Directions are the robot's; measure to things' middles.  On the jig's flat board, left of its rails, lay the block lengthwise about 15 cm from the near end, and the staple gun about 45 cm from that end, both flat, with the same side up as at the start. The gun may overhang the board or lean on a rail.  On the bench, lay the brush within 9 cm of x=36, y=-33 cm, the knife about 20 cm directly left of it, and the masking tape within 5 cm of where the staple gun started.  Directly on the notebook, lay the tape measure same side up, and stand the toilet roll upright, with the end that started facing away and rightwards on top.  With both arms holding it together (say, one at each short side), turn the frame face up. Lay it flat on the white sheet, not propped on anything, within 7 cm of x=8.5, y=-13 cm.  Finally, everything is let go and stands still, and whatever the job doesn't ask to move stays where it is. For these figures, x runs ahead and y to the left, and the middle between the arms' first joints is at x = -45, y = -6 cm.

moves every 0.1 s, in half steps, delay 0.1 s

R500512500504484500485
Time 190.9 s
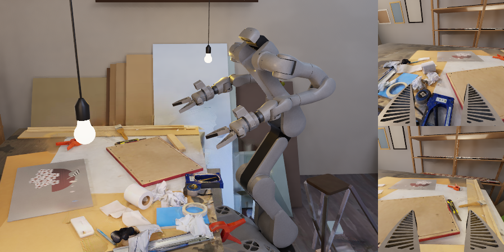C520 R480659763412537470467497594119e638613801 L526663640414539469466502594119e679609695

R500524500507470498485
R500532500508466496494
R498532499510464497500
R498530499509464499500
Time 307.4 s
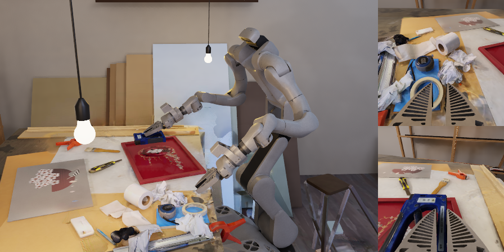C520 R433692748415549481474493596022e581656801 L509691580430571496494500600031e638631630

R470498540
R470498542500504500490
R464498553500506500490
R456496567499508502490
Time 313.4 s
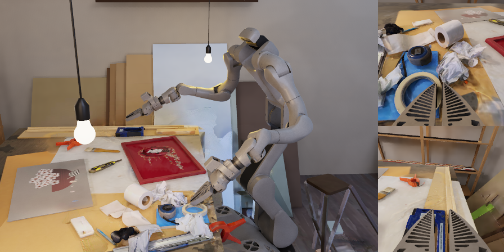C520 R398689802413548497491491599033e557654810 L503708580430571495494500600011e633636631

L500500500500500500504
L500484500
L500466500
L500434500
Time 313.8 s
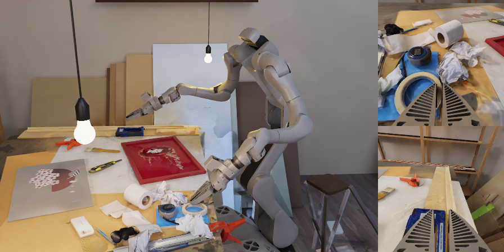C520 R398689802413548497492491599033e557654810 L503706580430571495493501600011e633635631

L499414504
L499442504e509476482
L499478504e506486489
hold
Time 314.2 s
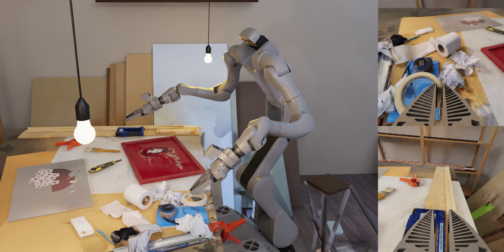C520 R398689802413548497492491599033e557654810 L503695580430571495494501600011e634632629

hold
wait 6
L503500531500502500500
L507500562500506500500
L510504576500506500500
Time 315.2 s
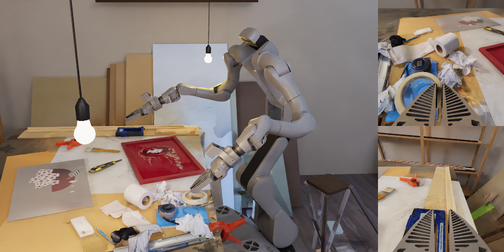C520 R398689802413548497492491599033e557654810 L504694584430571496495501600011e636632629

L508506548
L508506548502502501500
L510504561500504500500
L511504574501506498500
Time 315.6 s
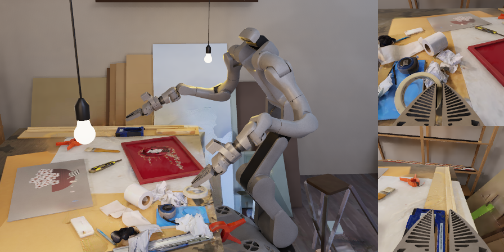C520 R398689802413548497492491599033e557654810 L505694597429571498498501600011e640634634

L507506550
L507506550500504500500
L509504563500504500500
L511506574500506500500e525496520
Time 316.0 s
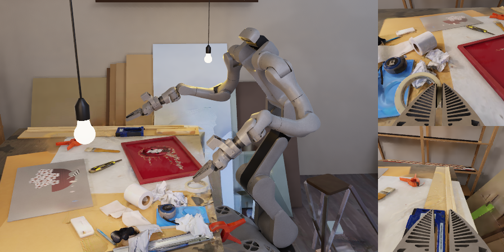C520 R398689802413548497492491599033e557654810 L507694608430571501501501600011e643635638

L509504546e518494509
L509504550501504498500
L506502564500504500500
L508504577502506501500
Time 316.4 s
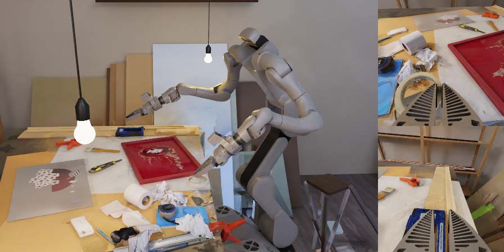C520 R398689802413548497492491599033e557654810 L508694619430571503505501600011e647635641

L508504548
L509506544498502499500
L510506559498504499500
L512506572e519492511
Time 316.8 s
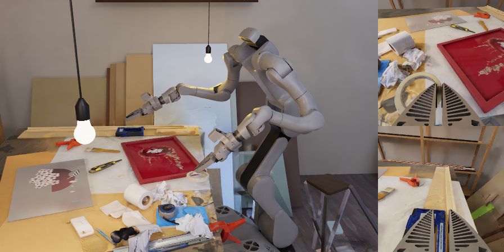C520 R398689802413548497492491599033e557654810 L509694632430571505508500600011e650635645

L508506541500502500500e514492503
L507526532
L504540529498504499500
L506544524
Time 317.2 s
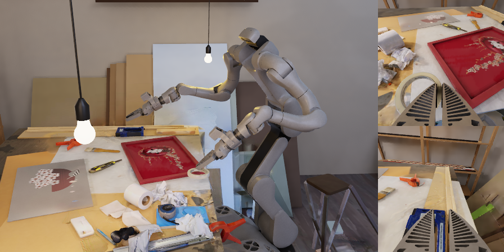C520 R398689802413548497492491599033e557654810 L511697642430571508511500599011e653634647

L505534515
L502530505
L501528498
L500524494
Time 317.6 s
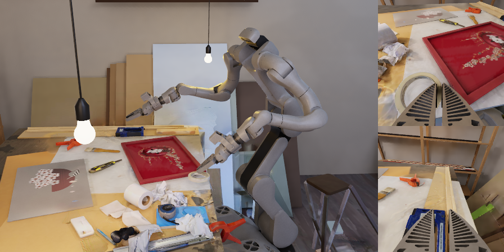C520 R398689802413548497492491599033e557654810 L511704645430571508511500599011e654634648

L500520496
L500516496
L500512496
L502512494
